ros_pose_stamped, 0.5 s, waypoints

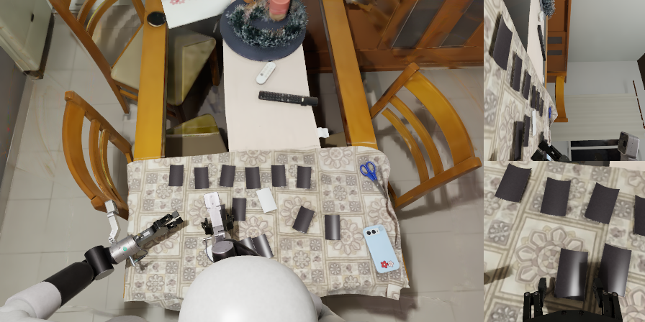R 363 80 63, 62 14 -77, 23 -97 1, 62. L 354 203 114, 53 -85 0, 0 0 100, 69. Camera 75 1 1243, 38 0 -92, 0 -100 0
right_pose: {position: {x: 0.3630, y: 0.0802, z: 0.0635}, orientation: {x: -0.935, y: -0.110, z: -0.335, w: 0.035}}
right_gripper: {position: 0.0624}
left_pose: {position: {x: 0.3544, y: 0.2032, z: 0.1138}, orientation: {x: 0.680, y: 0.194, z: 0.194, w: 0.680}}
left_gripper: {position: 0.0686}

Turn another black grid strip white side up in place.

right_pose: {position: {x: 0.3830, y: 0.0802, z: 0.0595}, orientation: {x: -0.935, y: -0.067, z: -0.348, w: 0.024}}
right_gripper: {position: 0.0637}
left_pose: {position: {x: 0.3544, y: 0.2031, z: 0.1139}, orientation: {x: 0.681, y: 0.195, z: 0.192, w: 0.680}}
left_gripper: {position: 0.0694}
